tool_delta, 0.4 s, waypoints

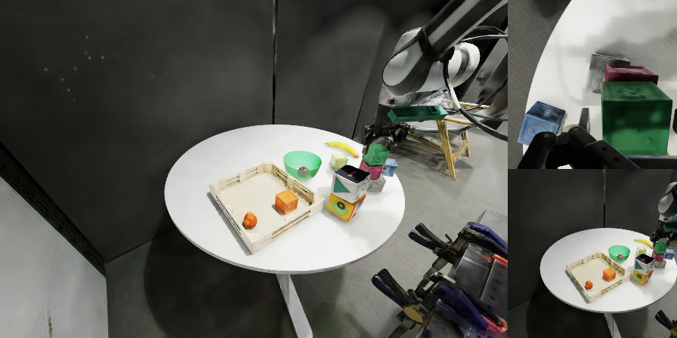R 418 333 561, 1 100 -2, -100 1 -2, 80. Camera 476, -2 57 82, 100 4 0

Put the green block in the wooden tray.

R499501501499497498501
